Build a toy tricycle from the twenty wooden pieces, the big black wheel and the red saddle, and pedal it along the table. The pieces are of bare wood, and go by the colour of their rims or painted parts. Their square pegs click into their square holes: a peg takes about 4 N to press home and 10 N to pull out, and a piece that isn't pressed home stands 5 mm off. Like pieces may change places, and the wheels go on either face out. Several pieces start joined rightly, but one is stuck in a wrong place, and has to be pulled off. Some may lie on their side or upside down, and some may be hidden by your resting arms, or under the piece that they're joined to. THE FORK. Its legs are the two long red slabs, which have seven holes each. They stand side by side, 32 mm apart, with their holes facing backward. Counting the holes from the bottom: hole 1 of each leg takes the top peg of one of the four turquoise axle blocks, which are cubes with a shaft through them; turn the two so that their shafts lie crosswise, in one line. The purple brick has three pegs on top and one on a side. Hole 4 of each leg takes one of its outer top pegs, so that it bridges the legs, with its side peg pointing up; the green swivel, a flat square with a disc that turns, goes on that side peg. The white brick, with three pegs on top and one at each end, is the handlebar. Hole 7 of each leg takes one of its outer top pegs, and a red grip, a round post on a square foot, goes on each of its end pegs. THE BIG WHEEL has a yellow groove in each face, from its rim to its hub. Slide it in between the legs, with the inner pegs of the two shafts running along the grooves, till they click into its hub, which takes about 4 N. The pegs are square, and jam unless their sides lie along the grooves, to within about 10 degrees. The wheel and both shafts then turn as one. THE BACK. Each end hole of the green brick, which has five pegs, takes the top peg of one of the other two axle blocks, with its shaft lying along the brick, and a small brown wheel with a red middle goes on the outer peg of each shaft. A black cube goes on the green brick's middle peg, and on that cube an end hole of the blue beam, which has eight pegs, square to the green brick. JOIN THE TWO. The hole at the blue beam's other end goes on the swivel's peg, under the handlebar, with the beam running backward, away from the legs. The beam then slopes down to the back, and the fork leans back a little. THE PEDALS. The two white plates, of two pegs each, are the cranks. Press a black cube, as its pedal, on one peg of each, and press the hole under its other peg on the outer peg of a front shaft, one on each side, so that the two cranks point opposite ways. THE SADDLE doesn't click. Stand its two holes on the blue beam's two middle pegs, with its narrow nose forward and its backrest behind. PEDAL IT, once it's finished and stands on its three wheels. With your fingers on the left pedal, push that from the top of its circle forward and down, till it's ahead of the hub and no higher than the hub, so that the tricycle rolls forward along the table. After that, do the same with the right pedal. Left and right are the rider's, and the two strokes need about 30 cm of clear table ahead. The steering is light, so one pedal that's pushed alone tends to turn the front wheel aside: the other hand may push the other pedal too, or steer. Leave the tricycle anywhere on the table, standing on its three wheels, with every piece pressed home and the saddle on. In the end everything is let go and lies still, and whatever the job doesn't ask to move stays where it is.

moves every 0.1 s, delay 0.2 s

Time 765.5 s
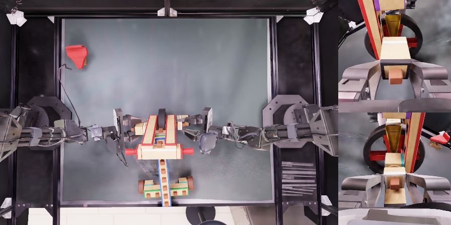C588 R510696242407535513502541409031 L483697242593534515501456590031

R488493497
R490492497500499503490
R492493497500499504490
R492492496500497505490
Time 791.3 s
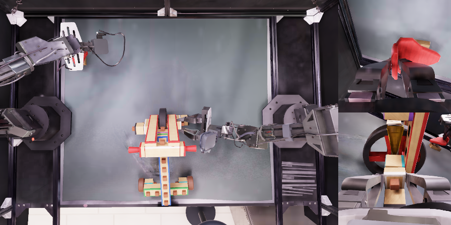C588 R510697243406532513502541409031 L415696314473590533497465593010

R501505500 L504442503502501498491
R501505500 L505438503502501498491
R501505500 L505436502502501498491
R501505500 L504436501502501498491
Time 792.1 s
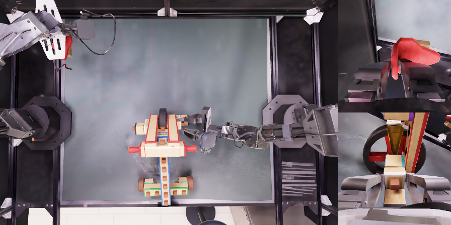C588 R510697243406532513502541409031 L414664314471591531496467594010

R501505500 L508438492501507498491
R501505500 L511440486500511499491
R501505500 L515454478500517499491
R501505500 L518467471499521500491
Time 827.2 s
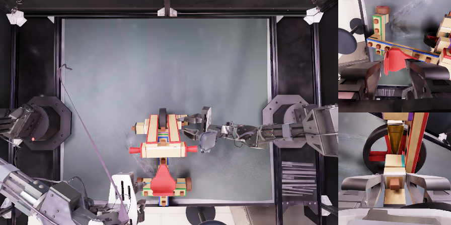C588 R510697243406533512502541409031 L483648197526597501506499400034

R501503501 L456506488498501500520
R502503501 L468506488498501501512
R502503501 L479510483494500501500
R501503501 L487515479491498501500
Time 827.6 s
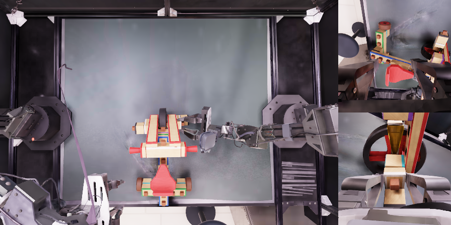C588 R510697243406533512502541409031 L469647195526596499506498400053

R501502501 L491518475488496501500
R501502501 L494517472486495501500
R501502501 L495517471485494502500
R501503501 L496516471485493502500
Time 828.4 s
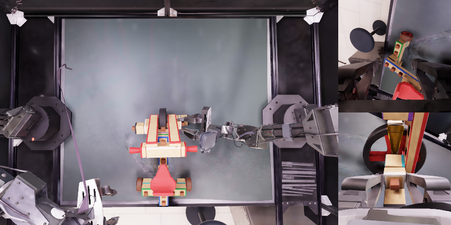C588 R510697243406533512502541409031 L465655184529593477521470407053

R501503501 L497512478484490503500
R501502501 L498511480484489503500
R501502501 L500510482484488504500
R501502501 L501510483485487504500
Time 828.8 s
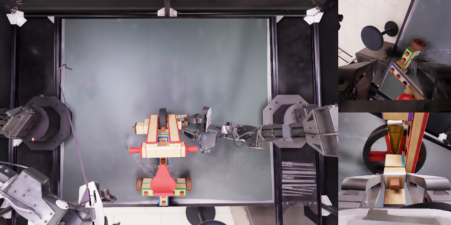C588 R510697243406533512502541409031 L464659178531588464532455417053

R501503501 L502510485485487505500
R502503501 L501509486485487504500
R501502501 L502508488485486504500
R501503501 L502508489485485505500
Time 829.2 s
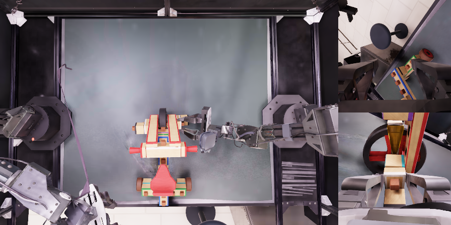C588 R510697243406533512502541409031 L465661174534582454545443431053

R501502501 L504508491485485505500
R501503501 L504508493485485505500
R501502501 L505507496485484505500
R502503501 L505508497486484505500
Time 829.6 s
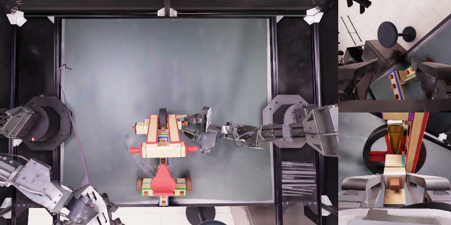C588 R510697243406533512502541409031 L466663172540575447557435451053

R501503501 L506508499486483505500
R501503501 L507508501486483505500
R502503501 L507508504486483505500
R501503501 L508509506487482505500
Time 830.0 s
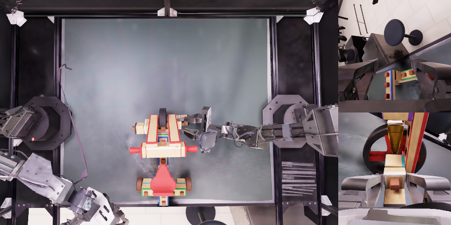C588 R510697243406533512502541409031 L468664173547568444567431474053

R501503501 L507509508487481505500
R501502501 L507510509487482504500
R501502501 L507511511488482504500
R501503501 L508511514488481504500
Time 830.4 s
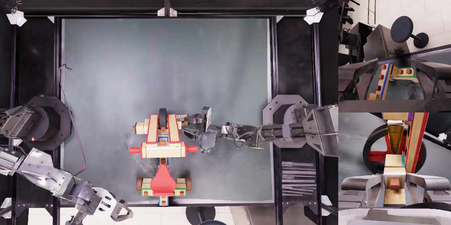C588 R510697243406533512502541409031 L471666176556561445573432499053

R502503501 L507511517488481504500
R502503501 L506512519488481504500
R501502501 L506513521488480504500
R501502501 L505514522489480504500
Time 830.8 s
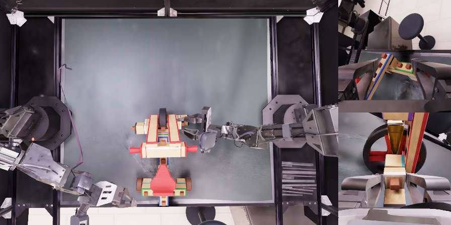C588 R510697243406533512502541409031 L473668182566556450573436524053

R501502502 L504515525490480504500
R501502501 L504514526490480503500
R502503501 L503515529491480503500
R501503501 L501515531491480502500
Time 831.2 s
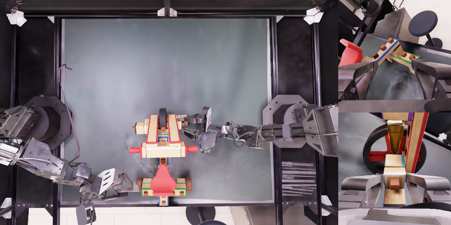C588 R510697243406533512502541409031 L475671189574552458567442546053

R501503501 L499517533492479502500
R501502501 L498516534493479502500
R501502501 L497516536493479501500
R502503501 L495517537493479501500
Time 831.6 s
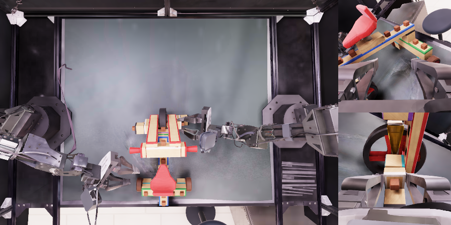C588 R510697243406533512502541409031 L475674201582549471554450567053

R502503501 L493517539494479501500
R501502501 L491518540495479501500
R501503501 L489517540495479501500
R501502501 L488516537496481501500
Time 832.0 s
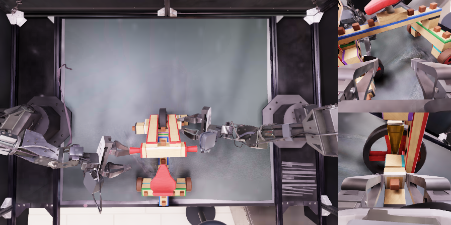C588 R510697243406533512502541409031 L473678215587548490532457584053

R501502501 L490513528498486501500
R501502501 L491511523499489500500
R501503501 L492510519500490500500
R501503501 L493509517500491501500
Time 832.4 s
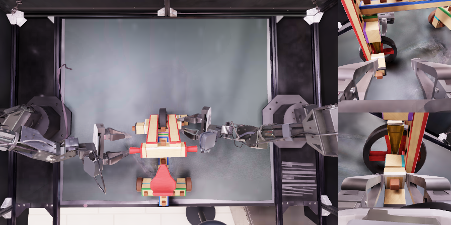C588 R510697243406533512502541409031 L470681227588547506514462592053

R502503501 L493509514500493501500
R501502501 L494509511500495501500
R501502501 L495509509501496501500
R501502501 L495508508501496501500
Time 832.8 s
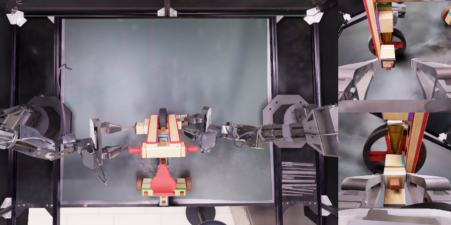C588 R510697243406533512502541409031 L468682233588546513505464593053

R501502501 L496508508501496501500
R501503501 L495508508501496501500
R502503501 L496507507501496501500
R501502501 L496508505501498502500
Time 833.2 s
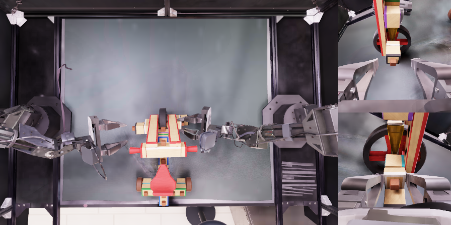C588 R510697243406533512502541409031 L466683236587546517500464593053

R501502501 L498507502
R501503501 L498507500
R501503501 L499506499
R501502501 L499507499
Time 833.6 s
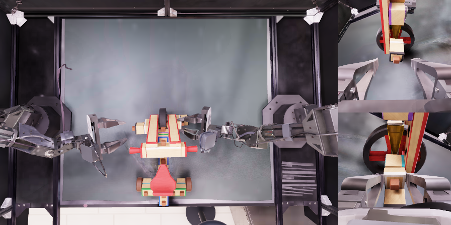C588 R510697243406533512502541409031 L466683238587546519498465594053

R501502501 L499506499
R501503501 L499507499
R502503501 L499507499
R501502501 L498507499
R501502501 L498507499
R501502501 L499507499
R501502501 L499507499
R502503501 L499506499
R501502501 L499506499
R501502501 L499507499
R501502501 L499507499
R501503501 L499506499
R501502501 L498507499
R501503501 L498507499
R501502501 L499506499
R501502501 L499507499
R501502501 L499506499
R501502501 L499507499
R501502501 L499506499
R501502501 L499506499
R501503501500500499524 L501507499
R501502501500500499524 L503508500
R501501501500500499520 L508511501
L513514502
R500499502 L518514501
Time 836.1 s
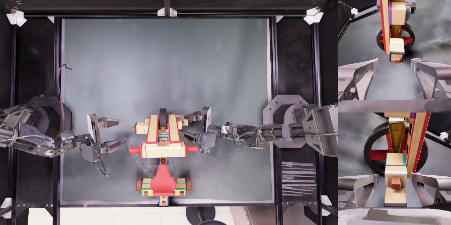C588 R510698242407534512503540409051 L466684238587546519498465594053

R500498502 L519513501502500501500
R500498502 L519513500
R500498502 L519513500
R502501503498501500500 L516510500
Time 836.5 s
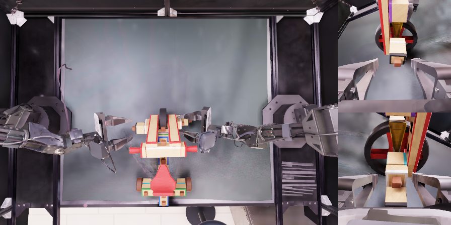C588 R510699242407535512503540409053 L471688240586546520497465593053

R505503503495501498500 L512508499
R509508505492502496500 L507506497
R511509506490502495500 L504505497
R511508506490502495500 L503503498
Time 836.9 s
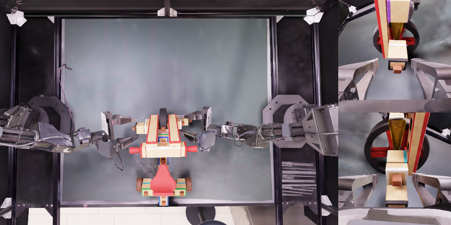C588 R511700243408537511503537407053 L475690240586547520498464593053

R510506506491502496500 L503504498
R509504505493501496500 L503504497
R507502504494501497500 L502504497
R506502503495501498500 L502504497
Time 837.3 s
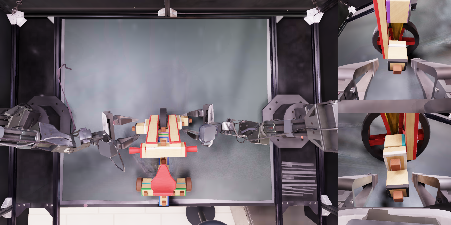C588 R514704244411544509503526404053 L476690240586546520498464593053

R506503503495501498500 L502504497
R506502503495501498500 L502504498
R505501503496501499500 L502504498
R505500503497501499500 L503503498
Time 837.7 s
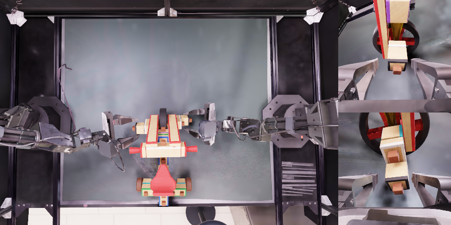C588 R516706245413549506503519402053 L476690240586546520498464593053

R503499502 L502504497
R502497502 L502504497
R501496501 L502504497
R501496502 L502505497
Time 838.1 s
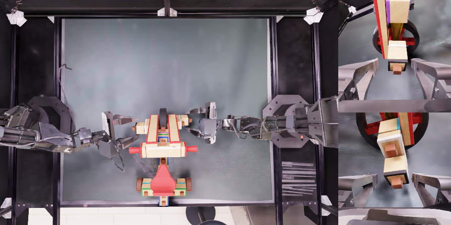C588 R517708245414551505503516401053 L476690240586546520498464593053

R501496502 L502504497
R501496502 L502502497
R500496501 L501502498
R501496501 L501502498
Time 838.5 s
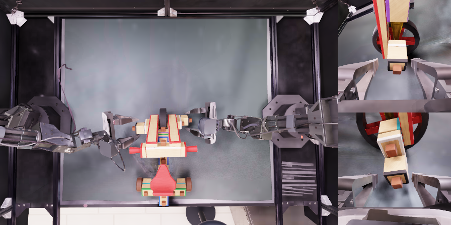C588 R517708246414551505503515401053 L476690240586547520498464593053

R501496501 L501502497
R501496501 L501502497
R501496501 L501502497
R501496501 L501502498
R501496501 L501502497
R501496501 L501502498
R500497501 L501502498
R500498501 L501502498
L501502498
L501501498
